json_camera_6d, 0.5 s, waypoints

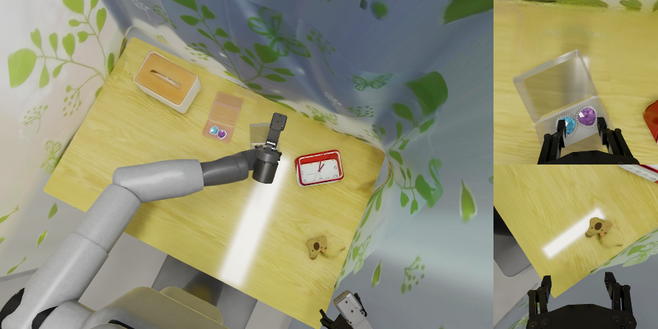R 224 350 809, -25 -21 94, 82 -56 9, 72. L 73 -48 1081, 11 -21 97, 95 29 -5, 44. Camera 1096, 0 -16 -99
{"right": {"position": [0.224, 0.350, 0.809], "rotation": [-0.511, -0.800, -0.315, 0.823, -0.561, 0.088], "gripper": 0.072}, "left": {"position": [0.073, -0.048, 1.081], "rotation": [0.275, -0.933, -0.233, 0.955, 0.294, -0.049], "gripper": 0.044}}

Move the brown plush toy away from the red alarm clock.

{"right": {"position": [0.228, 0.311, 0.886], "rotation": [-0.408, -0.849, -0.336, 0.889, -0.453, 0.066], "gripper": 0.072}, "left": {"position": [0.061, -0.056, 1.026], "rotation": [0.290, -0.929, -0.231, 0.949, 0.310, -0.057], "gripper": 0.043}}
